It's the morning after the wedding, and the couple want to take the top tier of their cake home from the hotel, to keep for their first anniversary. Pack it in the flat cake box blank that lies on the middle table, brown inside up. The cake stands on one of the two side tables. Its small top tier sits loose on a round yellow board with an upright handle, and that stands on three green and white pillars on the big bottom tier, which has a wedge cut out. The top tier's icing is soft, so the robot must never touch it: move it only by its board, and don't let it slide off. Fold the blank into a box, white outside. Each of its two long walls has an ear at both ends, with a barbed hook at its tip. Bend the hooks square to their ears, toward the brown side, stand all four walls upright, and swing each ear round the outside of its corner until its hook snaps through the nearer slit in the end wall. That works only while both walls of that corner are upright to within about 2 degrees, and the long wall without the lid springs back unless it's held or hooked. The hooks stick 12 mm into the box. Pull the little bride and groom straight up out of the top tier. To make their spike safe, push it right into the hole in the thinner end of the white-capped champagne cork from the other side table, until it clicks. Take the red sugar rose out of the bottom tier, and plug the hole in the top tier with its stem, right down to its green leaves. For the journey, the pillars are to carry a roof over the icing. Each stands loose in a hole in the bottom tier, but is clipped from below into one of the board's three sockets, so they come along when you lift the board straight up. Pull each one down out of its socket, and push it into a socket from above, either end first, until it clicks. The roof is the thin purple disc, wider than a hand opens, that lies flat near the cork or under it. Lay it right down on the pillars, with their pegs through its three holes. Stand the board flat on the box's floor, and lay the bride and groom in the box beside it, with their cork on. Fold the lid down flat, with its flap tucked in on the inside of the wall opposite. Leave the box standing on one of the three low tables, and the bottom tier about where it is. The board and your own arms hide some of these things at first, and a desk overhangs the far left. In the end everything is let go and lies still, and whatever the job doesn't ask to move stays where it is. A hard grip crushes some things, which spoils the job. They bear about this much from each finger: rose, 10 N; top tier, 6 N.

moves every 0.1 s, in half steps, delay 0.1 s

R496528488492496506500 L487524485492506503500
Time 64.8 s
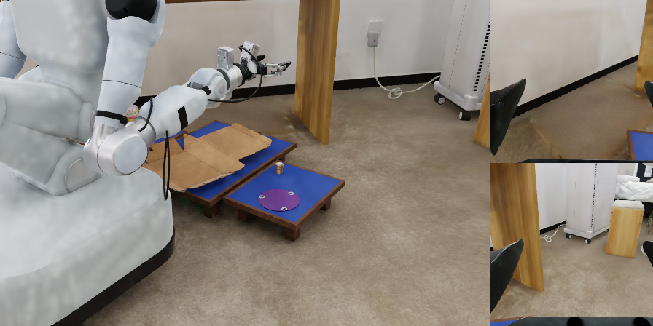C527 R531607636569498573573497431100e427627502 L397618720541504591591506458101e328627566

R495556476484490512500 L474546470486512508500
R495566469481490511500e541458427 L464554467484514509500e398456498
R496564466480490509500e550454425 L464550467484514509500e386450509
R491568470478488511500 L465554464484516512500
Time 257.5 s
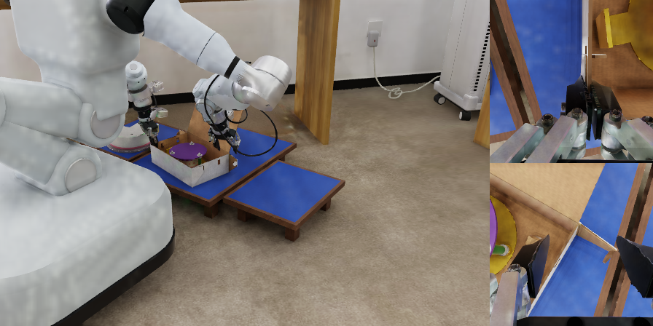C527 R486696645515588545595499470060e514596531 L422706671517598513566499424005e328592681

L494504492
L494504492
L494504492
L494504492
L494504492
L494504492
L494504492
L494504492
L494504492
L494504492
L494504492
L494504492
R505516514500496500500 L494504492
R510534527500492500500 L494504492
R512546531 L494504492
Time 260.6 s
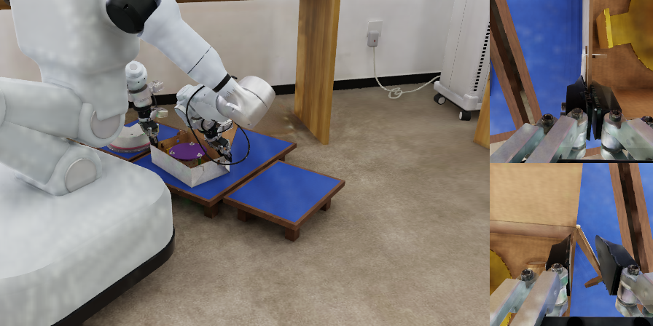C527 R488705646534588534572499430020e504611541 L422706671517598513566499424005e328592681

R487502502500506500489 L495504493
R488502504501500502493 L495504493
R492502503501498502494 L495504493
R496502501 L495504493
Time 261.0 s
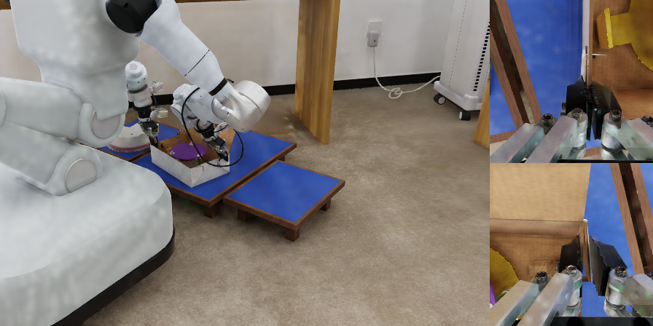C527 R487705646535588533570499428008e502614541 L422706671517598513566499424005e328592681

R496502501500500500493 L495504493
R497500500500500500495 L494504495
L495504493
L495504493
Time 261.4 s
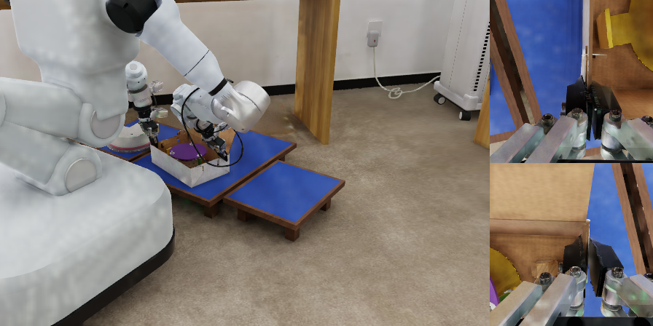C527 R487705646535588533570500428005e501614541 L422706671517598513565499424005e328592681

L495504493
L494504495
L495504493
L495504493
L495504493
L495504493
L495504493
L494504495
L494504495
L495504493
L495504493
L494504495
L494504495
L495504493
L495504493498500501522
L494504495498500501522
L497502495498502501518
R504500499 L506496498500500500505
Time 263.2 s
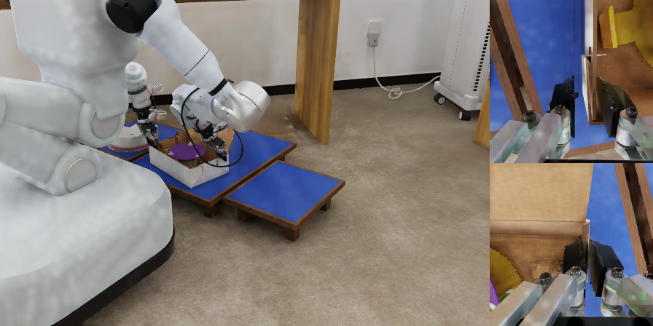C527 R486705646534588533570500429005e502614541 L420707670515598512565500424025e328593681

L507496500
L507496500
L503498500
L505476504508506487500
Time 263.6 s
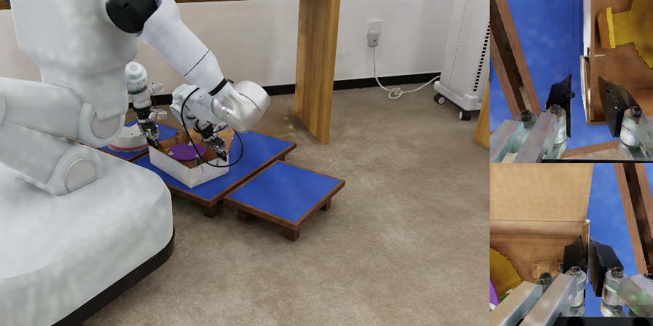C527 R486705646534588533570500429005e502614541 L420707670515598513565500424026e327592681

L509456506515512477500
L498472494508508487500
L497494485
L498502494
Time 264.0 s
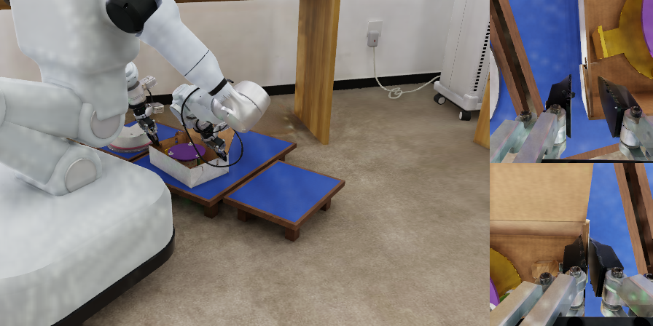C527 R486705646534588533570500429005e502614541 L422701671526595518561499421026e321589680

L499502496
L499502496
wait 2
L505486504508506487500
L514472510515512477500
L500482500508508487500
L498494494
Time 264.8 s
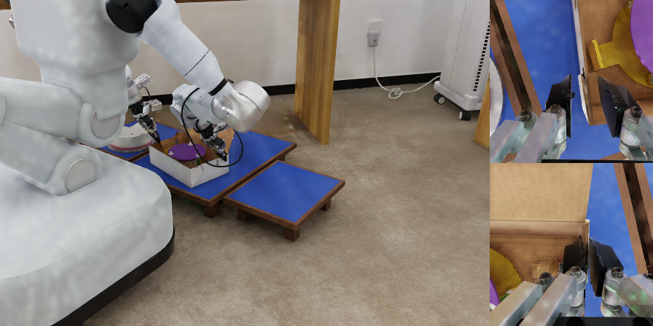C527 R486705646534588533570500429005e502614541 L424697672536590523557498418026e318588679

hold
hold
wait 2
L510498510507504490500
L518496515513508484500
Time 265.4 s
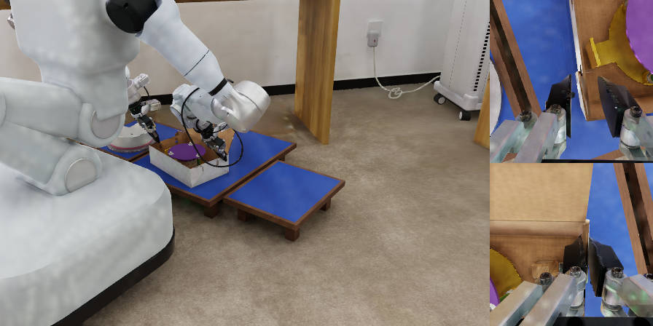C527 R486705646534588533570500429005e502614541 L426696673540588524556498417026e317587679

L507502507510506486500
L502504503504504492500
L502504506504504495500
L509500509506504491500
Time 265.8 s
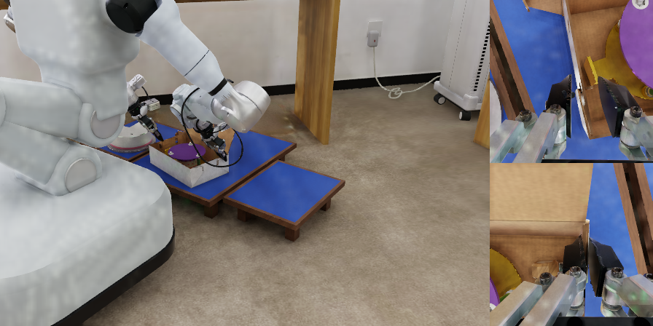C527 R486705646534588533570500429005e502614541 L428695674548584527552498415026e314587678

L509500509507504490500
L506502508507504490500
L506502508506504491500
L499504506
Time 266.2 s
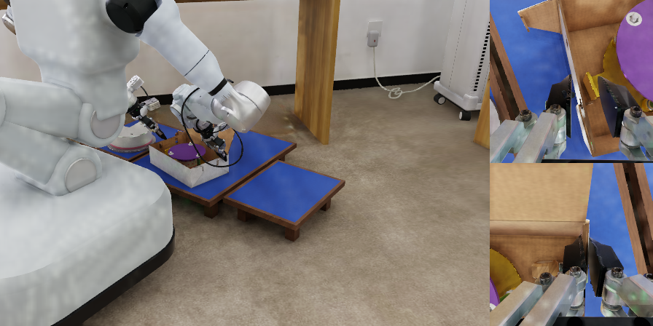C527 R486705646534588533570500429005e502614541 L430695676555578529549498413026e313587677

L497504502
hold
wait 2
L506500505502504499505
L512498511503506498505
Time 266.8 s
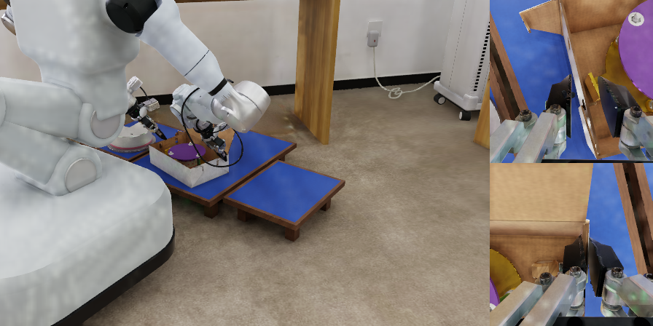C527 R486705646534588533570500428005e502614541 L430695676556577529548498412027e313587677

L512496516505506497500
L512496514504506495500
L511498512502504496500
L510498515503504498500
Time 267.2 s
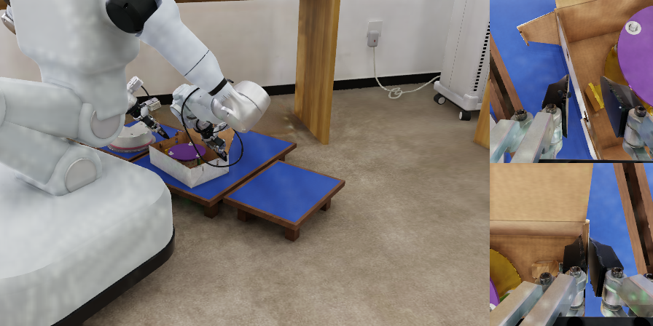C527 R486705646534588533570500428005e502614541 L432695678559575528544499410030e313587677

L511496512503504498500
L506498505
L504500502
hold
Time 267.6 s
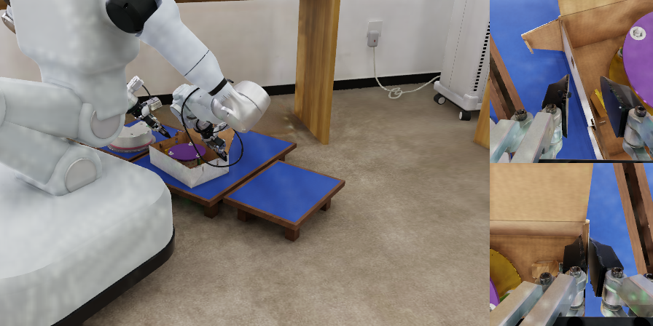C527 R486705646534588533570500428005e502614541 L433694680560574528543500410030e313587677

L504498499
L504498499
L504498499
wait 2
Le483516483
Le466532463
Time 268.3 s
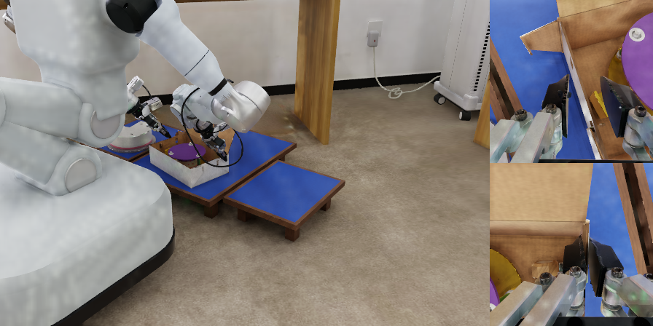C527 R486705646534588533570500428005e502614541 L434694679561574528542500409030e312588676

L496502501e461540452
L494502502e460542447
L491504501e460546440
L488508496e460550433
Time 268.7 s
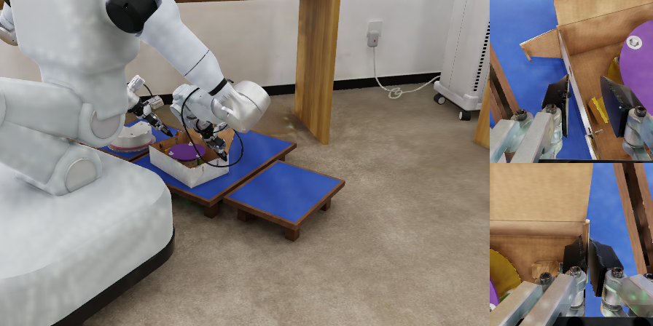C527 R486705646534588533570500428005e502614541 L435693679561574528542499409030e307595669

L488506501e464552428
L487504506
L486506508
L489504508
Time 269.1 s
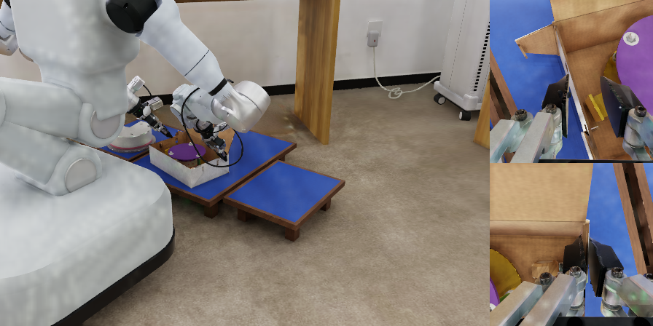C527 R486705646534588533570500428005e502614541 L435694679561574528543499409030e304600663

L492502503
L496498505
L501496504
L502498503
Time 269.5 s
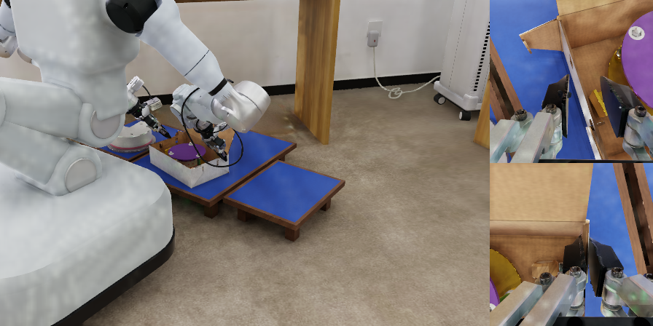C527 R486705646534588533570500428005e502614541 L433694679561574528543500410030e303601661

hold
hold
hold
hold
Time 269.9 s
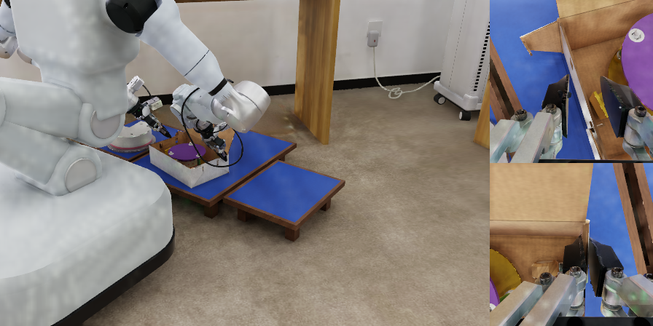C527 R486705646534588533570500428005e502614541 L434694679561574528543500410030e303601661

L517498520498510504515
L533496536497520507515
L537490552500518507511
L519494533501508504500
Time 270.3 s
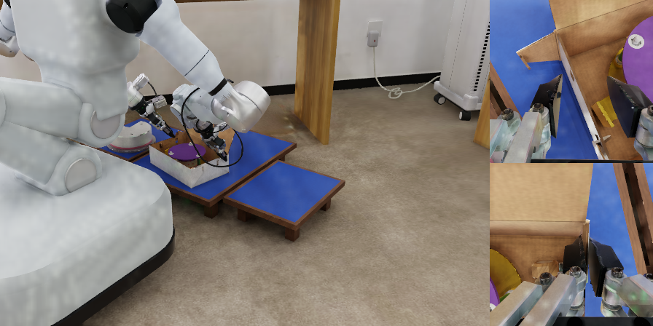C527 R486705646534588533570500428005e502614541 L438694684560577520533499405044e306601664

L515496524501506504516
L515500518499510506515
L520494525500508503511e526484530
L513498522500506503500e524480530
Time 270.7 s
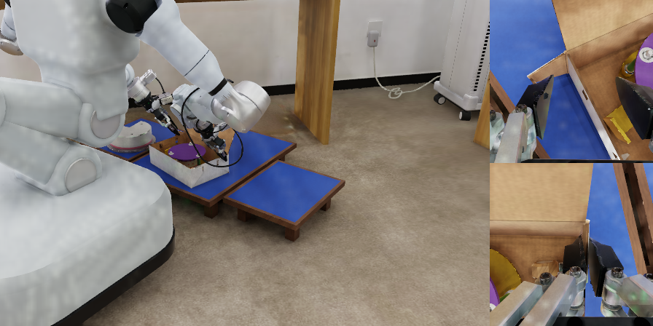C527 R486705646534588533570500428005e502614541 L442694687559579516527499404059e311600668

L510498517501506504500
L509498516501506504500
L512498511500506503500
L510500515500504503500
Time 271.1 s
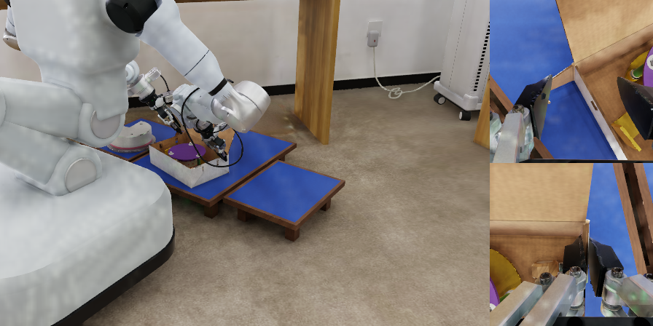C527 R486705646534588533570500428005e502614541 L444693690558581513523500403060e314597672

L509498513498504501500e518482522
L504498509e511482519
L499498508
L497502502
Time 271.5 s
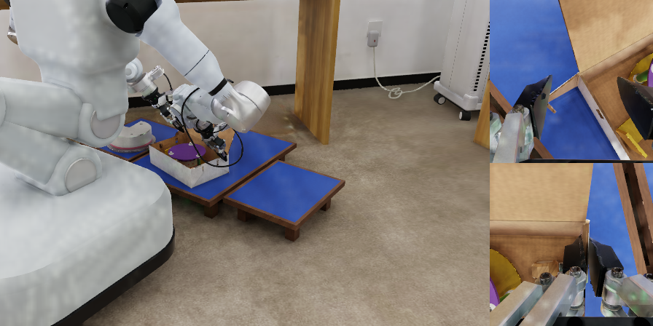C527 R486705646534588533570500428005e502614541 L445693691557581512521499402060e316596674

hold
hold
L506516505
L512532506501496502500
L521544505
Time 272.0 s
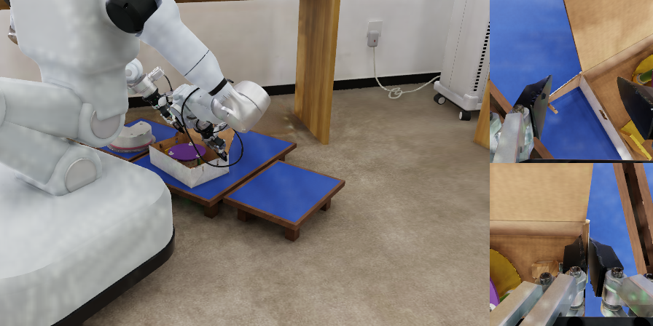C527 R486705646534588533570500428005e502614541 L446696692557581513522500403060e318597674

L526544502
L518534505e531506510
L504518499e515494511
L497506500
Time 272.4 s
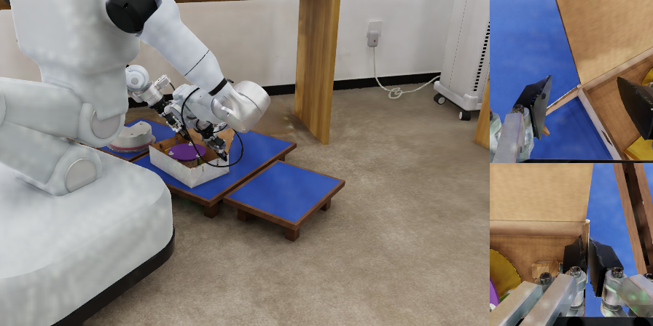C527 R486705646534588533570500428005e502614541 L450702692557581513523500403060e323600675

L492502496500494500494
L490500497500488500494
L489500495500482500486
L488500496499478498489e494504495
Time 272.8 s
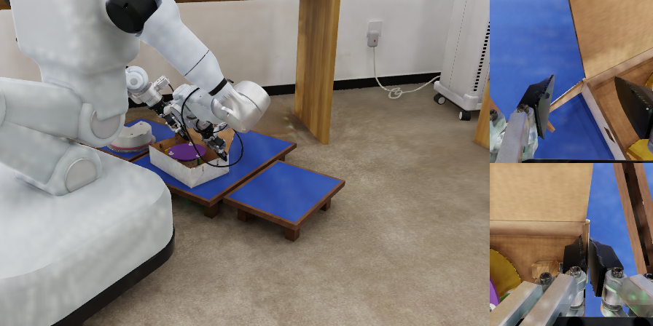C527 R486705646534588533570500428005e502614541 L448702693555581518531500405052e323600674

L488500494499474498482e497508492
L485502493498470501487
L489502488498468501484
L491502487500466500490
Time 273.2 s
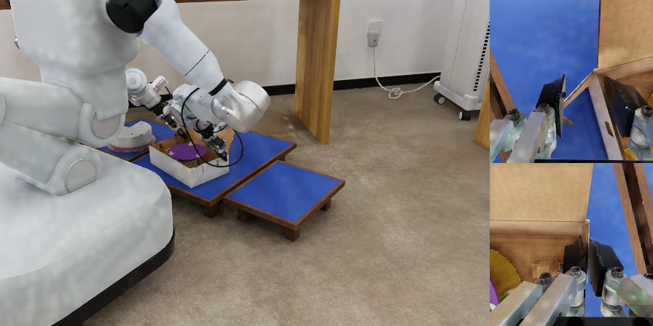C527 R486705646534588533570500428005e502614541 L445702694550581530551500414033e322603672

L492502486499470498487
L492504486497476500491
L495504486498482501488
L496504488498488501491
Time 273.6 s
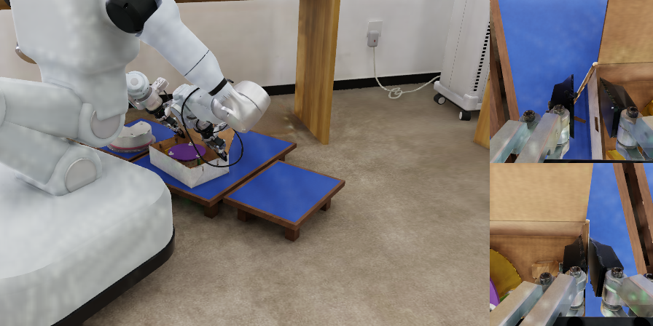C527 R486705646534588533570500428005e502614541 L444702693544581539566500425019e323608668

L498504487498494501489
L499504488500498500492
L499504491500500500494
L498504494
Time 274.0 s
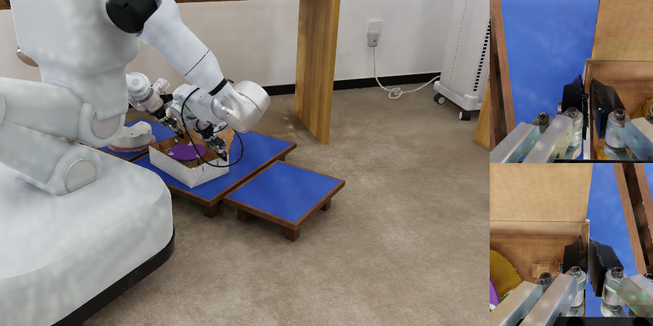C527 R486705646534588533570500428005e502614541 L444702692544581540568499427009e324610667

L497504495500500503492
L497504495500500503492
L496502498
L496502498
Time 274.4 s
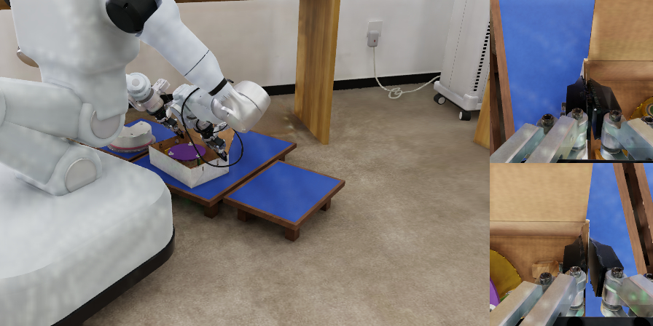C527 R486705646534588533570500428005e502614541 L444702692543581540568499427005e325610667

L497502500
L497502500
hold
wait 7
R500500500500500500522 L497502500500500500522
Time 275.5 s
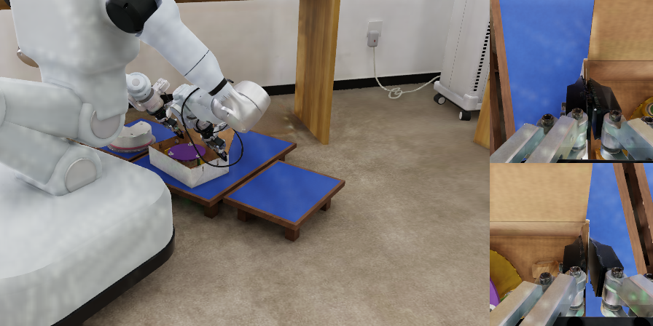C527 R486705646534588533570500428005e502614541 L444702691543581540568500427005e325610667

R500500500500500500522 L497502500500500500522
R498500501500500500518 L501500502499500498518
R493498505500500500505 L508494501500500497505
R493498505 L508492504
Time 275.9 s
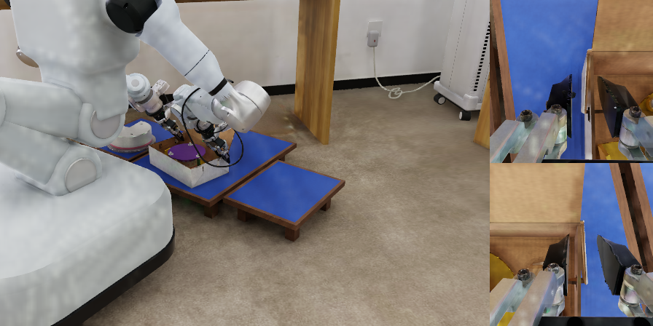C527 R487706645535588533569499428026e502614541 L443703691542582539568500427025e324610667

R495498503 L507494503
L507496500
R498466501 L504466499
R498432501 L502436499
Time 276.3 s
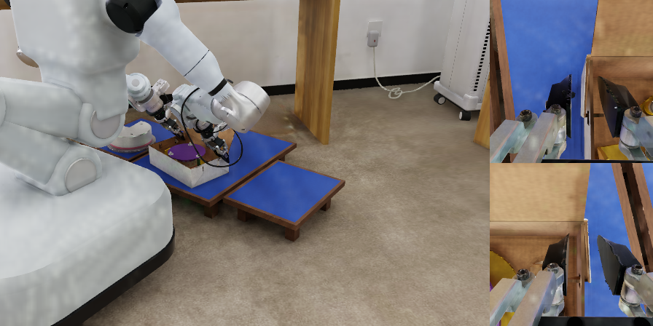C527 R486704645535588532569499428026e502613541 L443701691542582539568500427025e323609667

R490410510510494497500 L491426519
R480406514518490495500 L479436529
R470418506520490493500 L462456547500500500509
R465430505520490493500e498498470 L461470549499500498509
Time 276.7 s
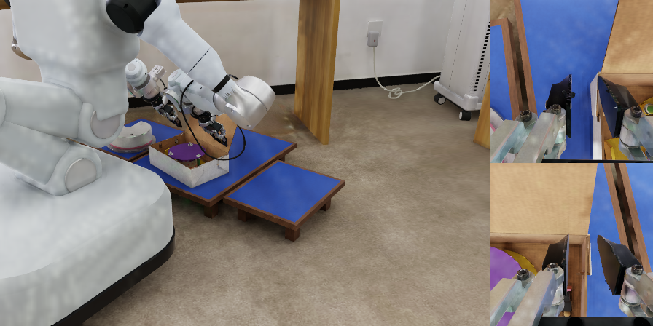C527 R484685648537582543573503432026e504610538 L439688697543581539568499427028e318603670

R462442502520488493500e494502467 L455480554500500500506
R467446509518488495500 L453480555501500502507
R472446515518490495500 L453480555501500502506e466450511
R475444520518490495500 L456480556500500500505e468448510
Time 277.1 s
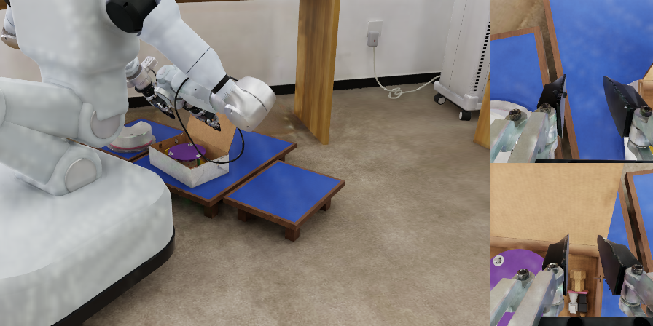C527 R478673652537573557578509438026e504610534 L430684707543581539568499427038e311595671

R479448529518490495492 L473488534
R486448539518492495492e493508500 L489498512
R490450541515492494494e491510504 L501502494
R493454549512492496490 L499502496
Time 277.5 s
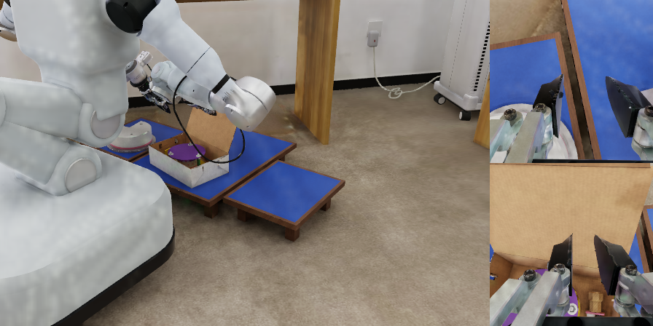C527 R475661659536563568583512445019e505610534 L427683712543581540568500427039e308590672

R498456556512494496491 L499502496
R506456560514494495494
R504470541509496496500
R506476533506498498491e494508512 Le503488508
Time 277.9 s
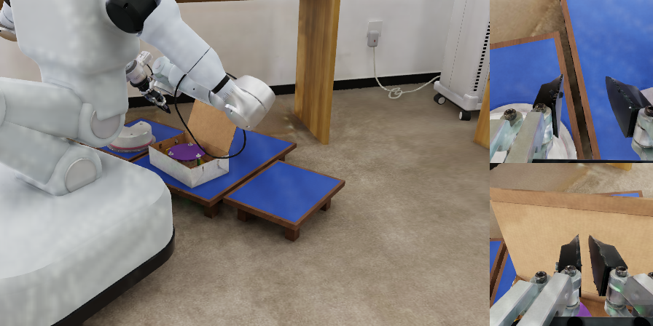C527 R475654669535557575585514449010e504611538 L427683712543581540568500427039e308590672

R501476533506498498491e491510511 Le504488509
R505478531506498498500 L500498503
R503484525505498497500
R505484521503498498500
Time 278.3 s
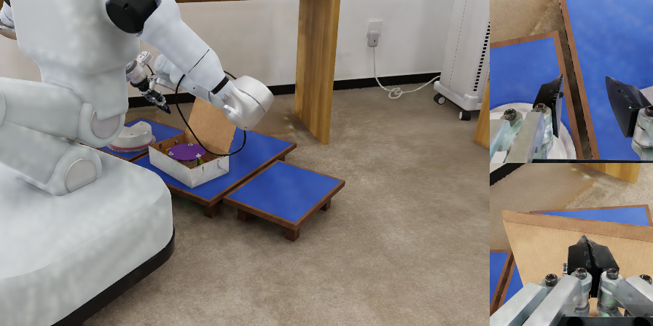C527 R475649675534553577586515451000e504612540 L427683712543581539568499427039e308589673

R500488517503498500500
R503490515504498499500
R502492513
R504492512
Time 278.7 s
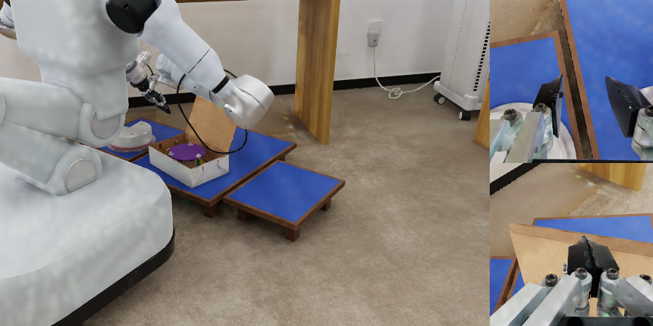C527 R475647678533551579587516453000e504612542 L427683712543581539568500427039e308589673

R502490513502500499500
R503492510
R501496504
R501498502 Le502490506
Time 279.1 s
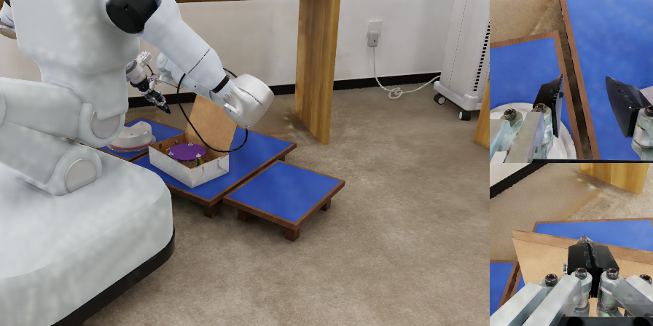C527 R475646679533551580587516453000e504612543 L427683712543581539568500427039e308589673

Le502492506
hold
hold
hold
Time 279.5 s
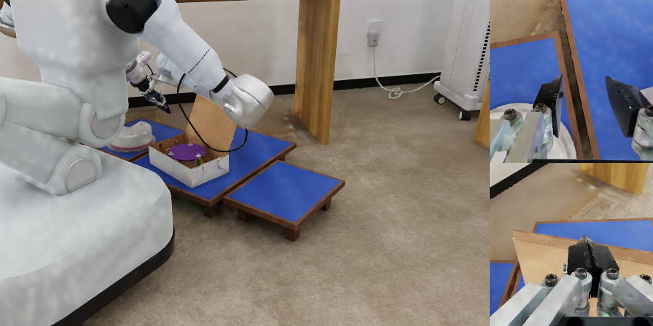C527 R475646679533551579587516453000e504612543 L427683712543581539568499427039e309588674

hold
hold
hold
hold
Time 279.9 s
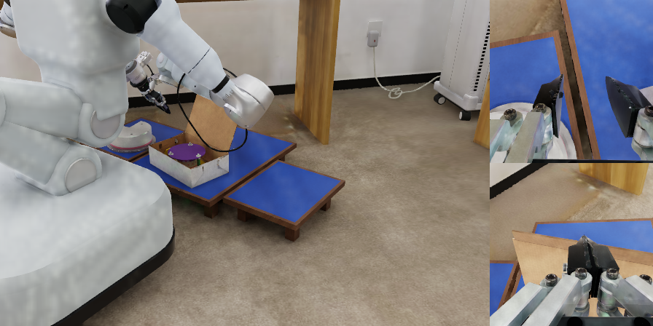C527 R475646679533551579587516453000e504612543 L427683712543581539568500427039e309588674

R518516515
R534530527
R541538530
R540536528500504500500
R518528512
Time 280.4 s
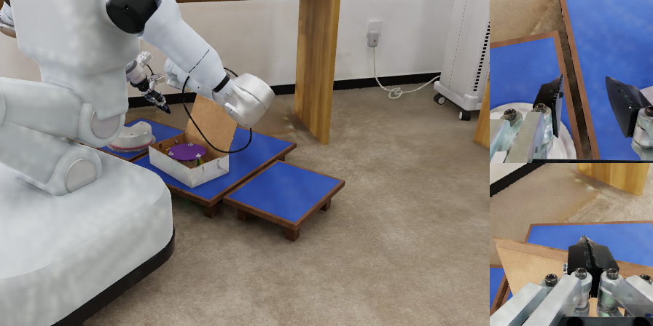C527 R482652685534551579587516453000e504612544 L427683712543581539568500427039e309588674

R499518498
R482512488
R478514483
R478512483
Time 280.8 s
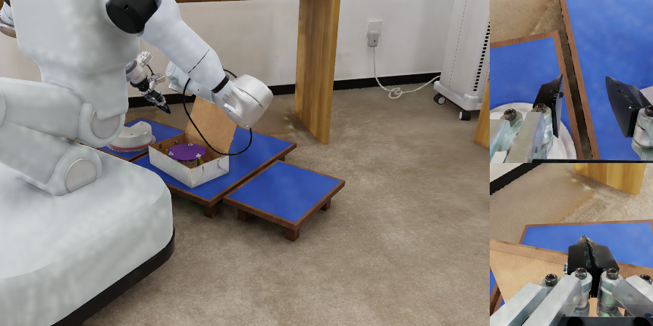C527 R481654684535550579586516452000e503613544 L427683712543581539568500427039e309588674

R481512484
R481516484
R480522482e487512485
R480528482e487512485
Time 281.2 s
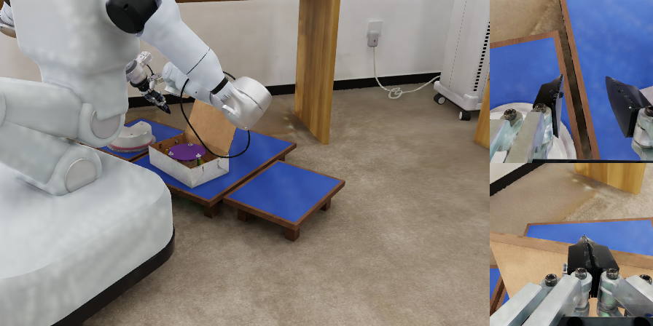C527 R479654683535549580586516452000e502614543 L427683712543581539568500427039e309588674

R481534484
R486532488
R488530489
R491524491
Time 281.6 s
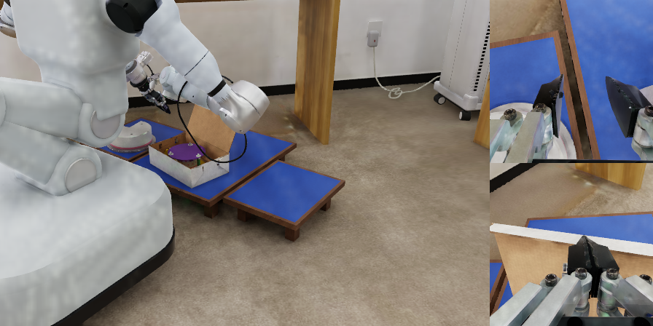C527 R478658681535549580586516452000e501615542 L427683712543581539568500427039e309588674

R493520493
R493498493493498507500
R491480491486498512500
R496458498488500514500
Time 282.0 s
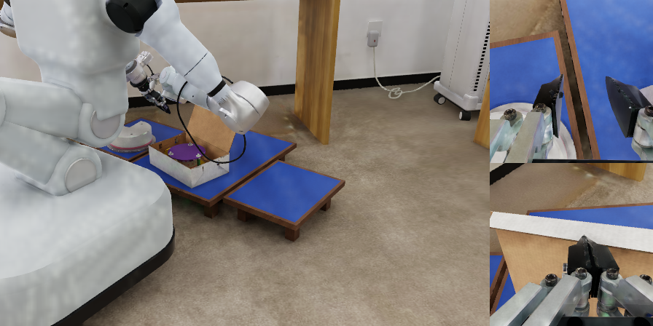C527 R476660679532556576586517452000e501614542 L427683712543581539568500427040e309588674

R501448504492500513500
R501466504496500508500
R502482503e497504500
Re494506495
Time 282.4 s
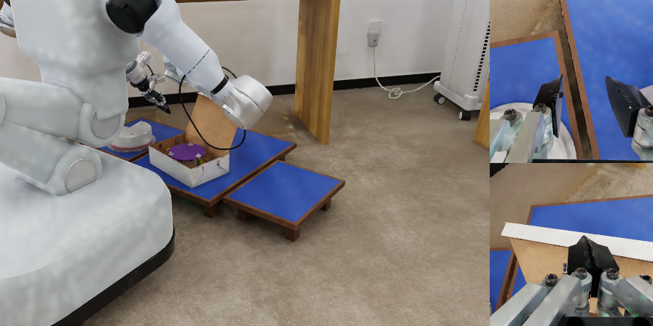C527 R477653680529561574585520451000e503613543 L427683712543581539568500427040e309588674

R496502498
R498502497
R496502498
R498502497
hold
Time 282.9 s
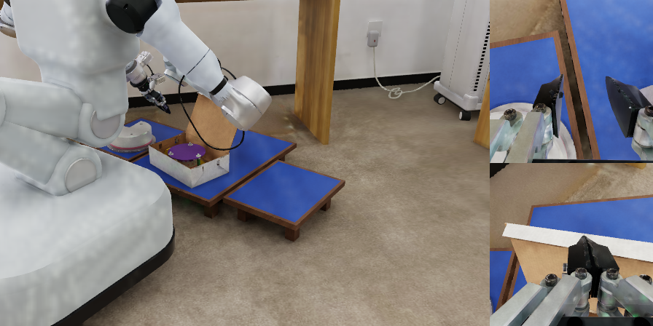C527 R476653680529561574585520451000e502613544 L427683712543581539568500427040e309588674

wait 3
R514508512491500511500
R528516526479500522500
R546508541479502522500
R547508543481502521500
